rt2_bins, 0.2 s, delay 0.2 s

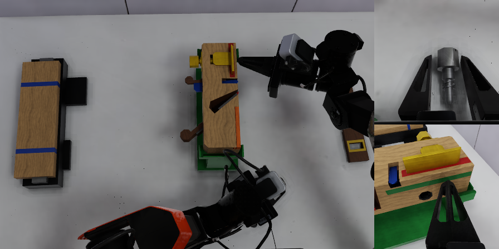R 452 -60 143, 30 94 -16, 95 -30 0, 0. L 223 -136 13, 43 -75 -51, -87 -50 0, 32. Camera 75 57 913, 30 0 -95, -2 -100 0

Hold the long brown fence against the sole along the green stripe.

0 128 128 128 128 128 128 255 125 137 133 128 128 128 168
